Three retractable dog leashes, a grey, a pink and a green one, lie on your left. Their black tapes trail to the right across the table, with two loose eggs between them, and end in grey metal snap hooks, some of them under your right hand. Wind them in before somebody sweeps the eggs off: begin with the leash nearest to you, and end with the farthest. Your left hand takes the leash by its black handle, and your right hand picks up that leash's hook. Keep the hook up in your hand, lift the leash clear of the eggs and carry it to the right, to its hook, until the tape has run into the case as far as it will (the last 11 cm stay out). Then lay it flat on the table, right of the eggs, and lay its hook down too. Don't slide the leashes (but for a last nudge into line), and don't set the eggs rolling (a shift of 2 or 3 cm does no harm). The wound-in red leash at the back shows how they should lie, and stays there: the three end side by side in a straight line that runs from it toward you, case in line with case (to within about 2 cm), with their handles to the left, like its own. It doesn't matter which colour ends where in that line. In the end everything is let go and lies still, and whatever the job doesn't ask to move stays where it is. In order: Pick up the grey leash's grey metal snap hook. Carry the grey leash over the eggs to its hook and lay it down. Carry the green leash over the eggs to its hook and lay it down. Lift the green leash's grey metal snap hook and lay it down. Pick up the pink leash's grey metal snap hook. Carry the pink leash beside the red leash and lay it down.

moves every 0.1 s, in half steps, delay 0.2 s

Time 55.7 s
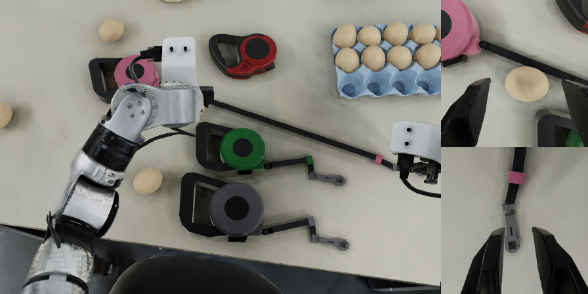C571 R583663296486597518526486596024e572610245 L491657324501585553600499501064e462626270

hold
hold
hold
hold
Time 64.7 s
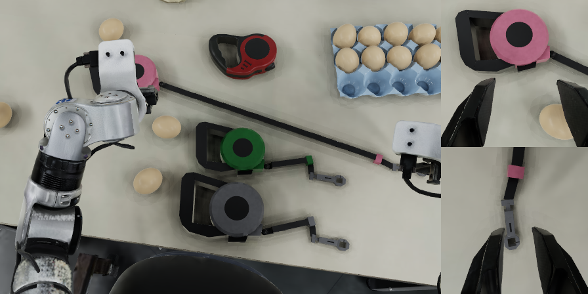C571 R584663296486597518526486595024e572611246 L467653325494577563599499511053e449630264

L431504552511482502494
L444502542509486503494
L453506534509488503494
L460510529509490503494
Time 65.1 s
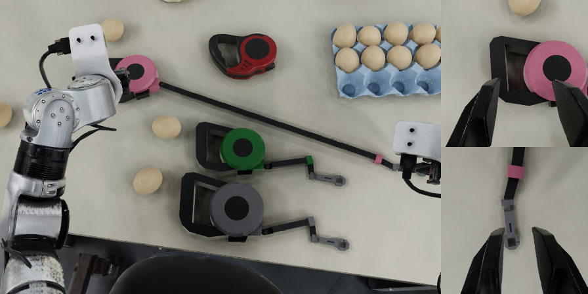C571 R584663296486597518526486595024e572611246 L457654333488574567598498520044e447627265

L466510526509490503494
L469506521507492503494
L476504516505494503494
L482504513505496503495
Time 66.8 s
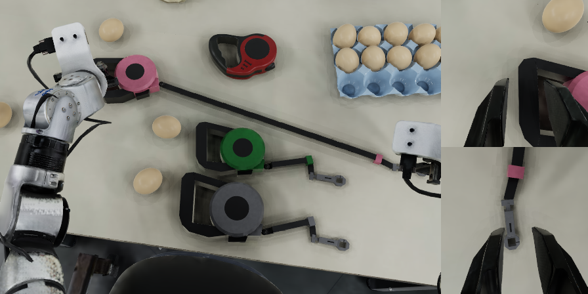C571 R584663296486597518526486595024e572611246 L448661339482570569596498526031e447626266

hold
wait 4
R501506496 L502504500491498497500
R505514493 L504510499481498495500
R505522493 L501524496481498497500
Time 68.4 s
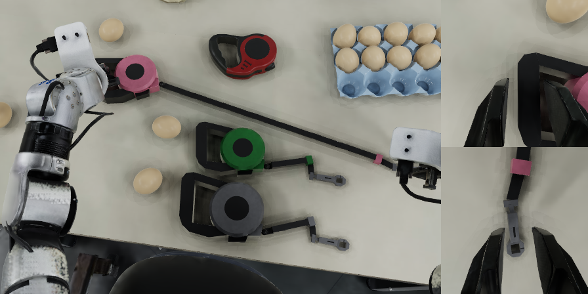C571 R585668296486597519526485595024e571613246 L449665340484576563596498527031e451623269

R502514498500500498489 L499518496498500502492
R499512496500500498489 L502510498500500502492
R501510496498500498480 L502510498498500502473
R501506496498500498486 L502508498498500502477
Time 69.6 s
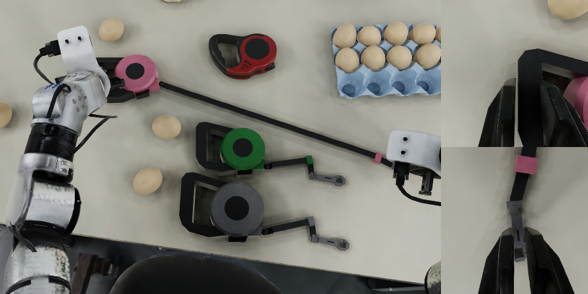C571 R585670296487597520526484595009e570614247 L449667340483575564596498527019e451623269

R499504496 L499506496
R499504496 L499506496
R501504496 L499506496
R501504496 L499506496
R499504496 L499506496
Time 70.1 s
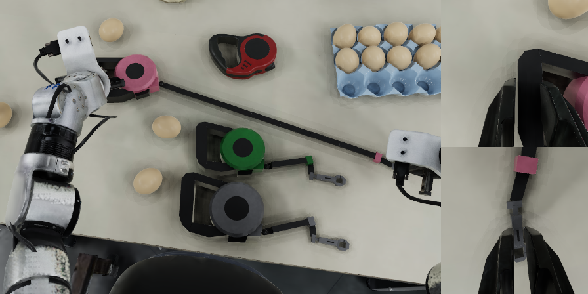C571 R585670296487597520526484595009e571614246 L449667340483575564596498527019e451623269

R499488496 L499488496
R500470498 L499470496
R500436500 L504434497
R497404509 L505402503
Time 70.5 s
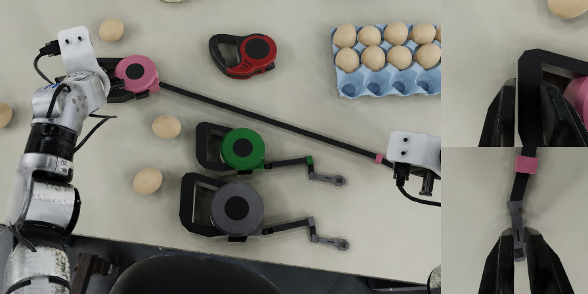C571 R585670295488597518527485595009e571613246 L449667339483576563596500526019e451623269

R477404522507498503492 L530394507507502495490
R454420532505498505492 L553408504507506495490
R437452539505498505492 L577442498507510493490
R432472543505500503492 L586460496507514493490
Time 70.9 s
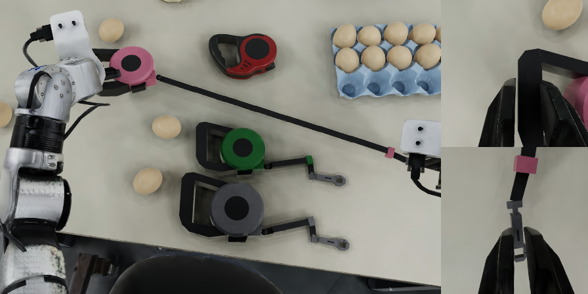C571 R583656296488598517526487596009e573608244 L451655337482577561597503525019e451620270

R437486539 L575472500507512493490
R442486540 L570478497507512495490
R442486542 L574482496505512495490
R433486547506498501492 L588480496507514493490
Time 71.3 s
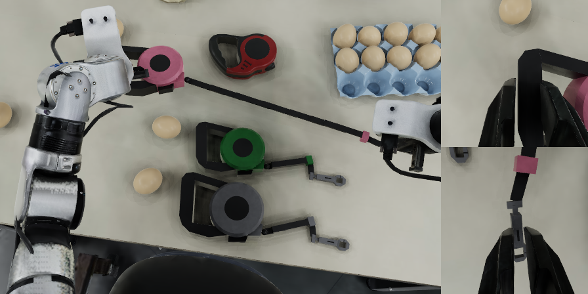C571 R573655301487598516526488596009e571607248 L464652336486577562598503518019e455622270

R451484536506498501491 L562480498505508493490
R457484533 L563476500507510495490
R455484536 L571476501507510495490
R444484542 L593478497507514493490
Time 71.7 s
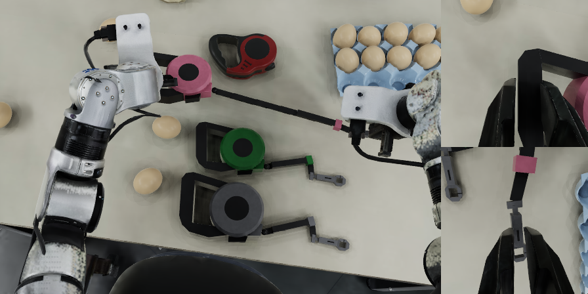C571 R564655306486598516526488596009e566607252 L475653334491578562599503512019e460624270

R463484532 L565476500507508495490
R474484527 L561478500507506495490
R476484524e478482516 L567480499507506495490
R475484522e480482513 L565480500507506495490
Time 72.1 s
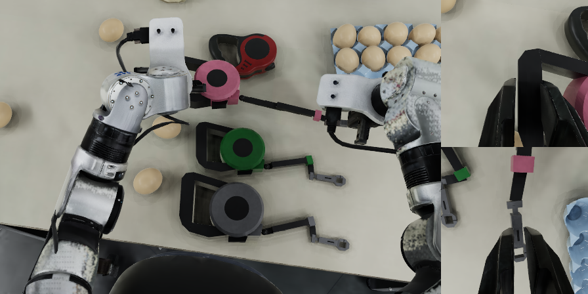C571 R557655310486598516526488596009e562607256 L487653332495578563600502505019e466625271

R482498515 L551494502506502497490
R491514510 L547506502506498497490
R491528510 L541524503506498497490
R491532510 L528532508507498495490
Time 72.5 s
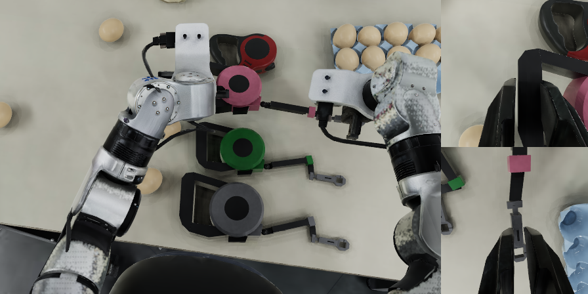C571 R555656312487598517526487596009e559607258 L498655330498578563600501501019e470626270

R491518510504496501492 L510522511508498497490
R494514511506496501492 L508520509506498497490
R494516511506498501492 L508516511506500497490
R493520509 L506518509505500495490
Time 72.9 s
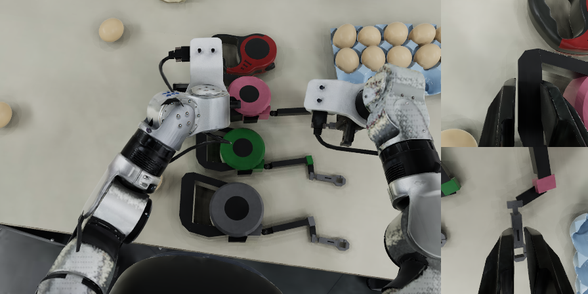C571 R554663312487598517525487596009e558610258 L500662330498577563600501502019e473628269

R494508511 L504508510506500497490
R496504511 L506500509505500495490
R496504511 L506496509506498497490
R495506509 L505498507506498497490
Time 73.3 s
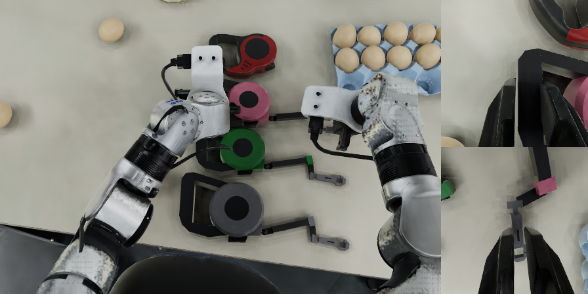C571 R554667312487598517525487596009e557612258 L500667330499577563600501501019e473629268

R495504509 L503502508
R497504509 L503502506
R495506509
R496502511
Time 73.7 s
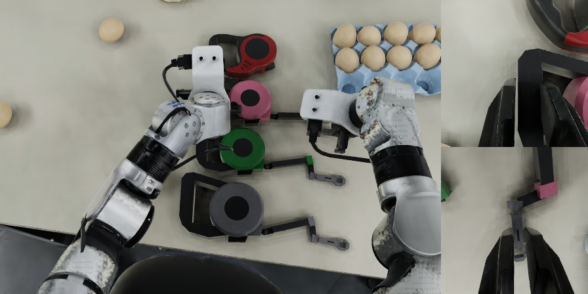C571 R554670312486598517525487596009e556613259 L501667331500576565600499502019e473629268

R495500509
R495500505
R496500503
R496500503
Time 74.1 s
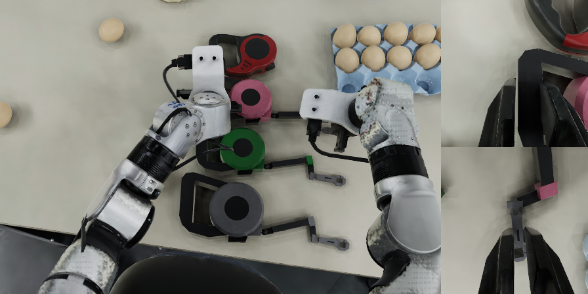C571 R554670313486597519525485596009e555614259 L501667331500576565600499502019e473629268

R496500503
R496500503
R496500503
R496500503
R496500503500498500517 L500500500500500500514
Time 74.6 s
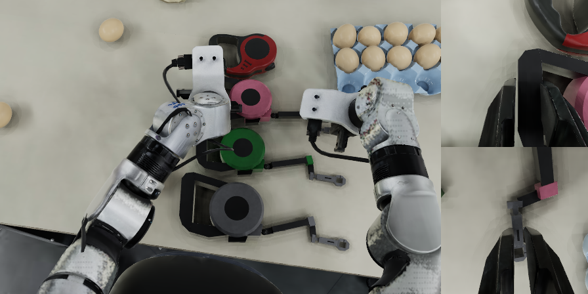C571 R554670313486597519525485596009e555614259 L501667331500576565600499502019e473629268

R496500503500498500517 L500500500500500500512
R496498503500498500513 L502498500500500500510
R497492505 L503492504
R497492505 L503492504
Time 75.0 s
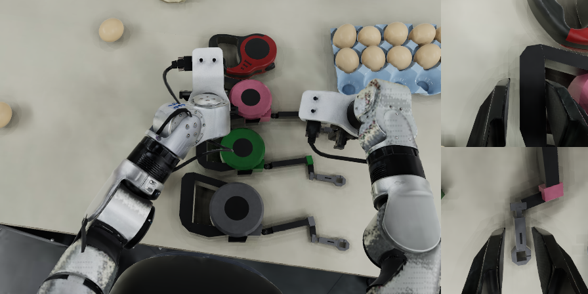C571 R554671313486597518525486596024e554614259 L501668331499577564600499502029e473629268

R499492504 L503492504
R501494504 L503492504
R501486504 L503478504
R500478502 L500466502
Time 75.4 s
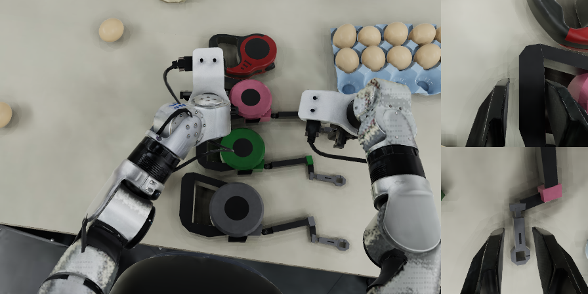C571 R554671313486597518524485596024e555614259 L501668331499576565600500502030e473629268

R500464500 L502452500
R498456498 L502448498
R499440484501504506500 L497438494500504498500
R503428471502506510500 L490434491
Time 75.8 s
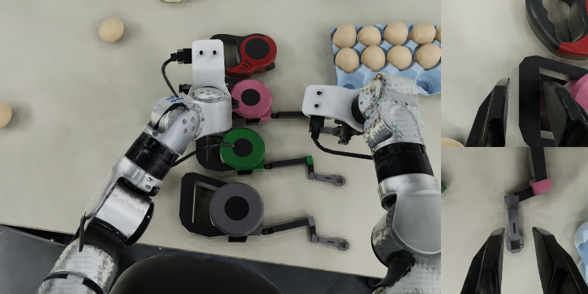C571 R555665313488597519524484596024e558611258 L501660331498575566600500502030e473627269

R503418457503510516500 L463420474504510497500
R495416454505508517500 L442410457508516497500
R492440465505506515500 L449426460510516496500
R487462480502502510500 L473452472506514497500
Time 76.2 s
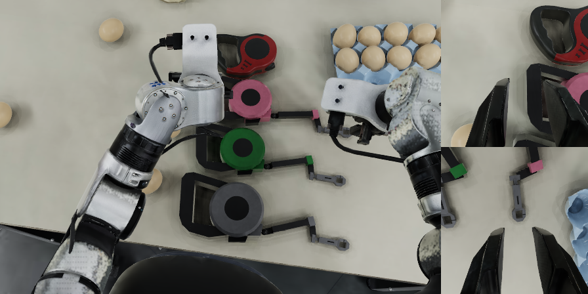C571 R559652307484597521532485594024e567605252 L494648328500574567600501500030e469627270

R485480492501500508500 L487478482502510498500
R493484495503502506500 L486492486500506498500
R497486496503502506500 L488494488
R495486497503502506500 L488494490
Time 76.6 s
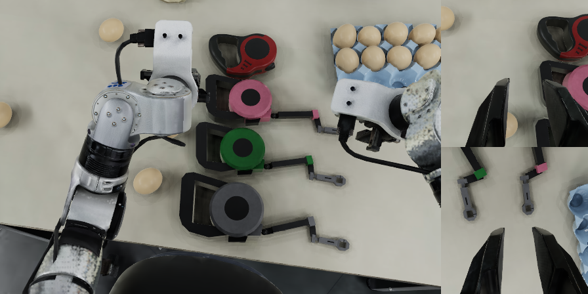C571 R558648303481596521533486593024e571602248 L491640325505571570600500493030e464628269

R495488497503502506500 L488496490498504498500
R495486497 L490496489
R496490499 L496502490
R496494501 L501506492
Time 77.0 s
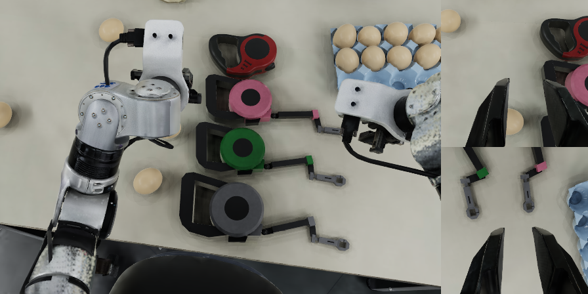C571 R558646302481596522534485593024e571601247 L488638324506570571600499492030e461628269

R494494503 L503508493
R494494503 L499508496
R494494503 L498508498
R494494503 L498508498
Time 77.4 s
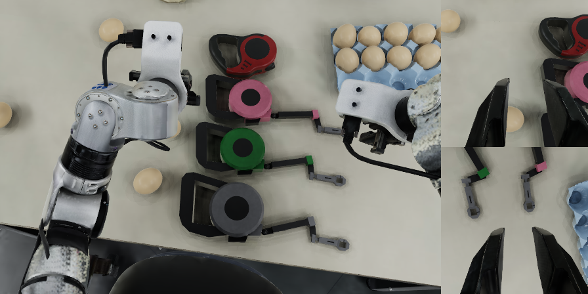C571 R558646302481596522534485593024e572601247 L488638323506570571600499491030e459627269

R496496503 L498506498
L500506498
hold
hold
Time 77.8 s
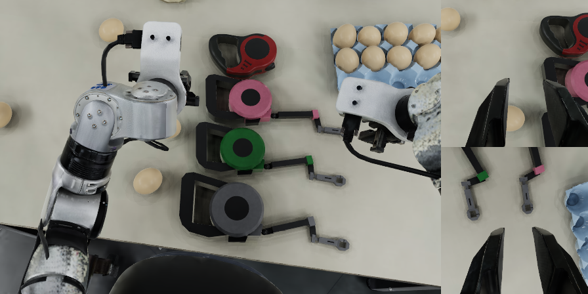C571 R558645303479595523534485593024e572601247 L488639323507571570600499492030e459627269

hold
hold
hold
hold
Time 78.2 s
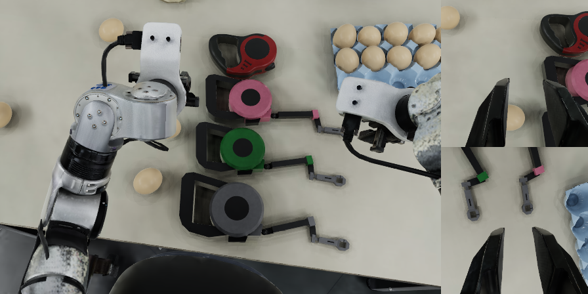C571 R558645303479595523535485593024e572601247 L488639323506571570600499492030e459627269

hold
hold
hold
hold
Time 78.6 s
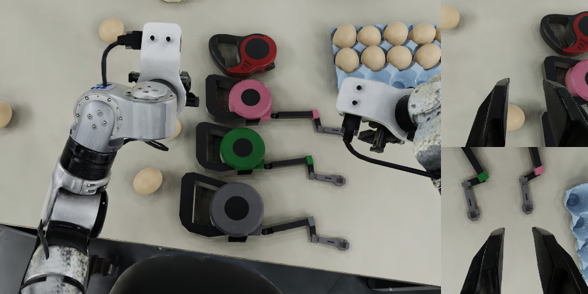C571 R558645303479595523534485593024e572601247 L488639323507571570600499492030e459627269

hold
hold
hold
hold
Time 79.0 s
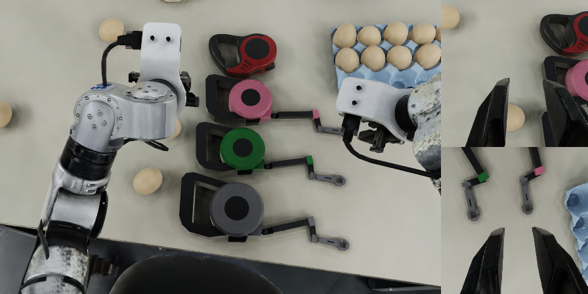C571 R558645303479595523534485593024e572601247 L488639323507571570600499492030e459627269

done
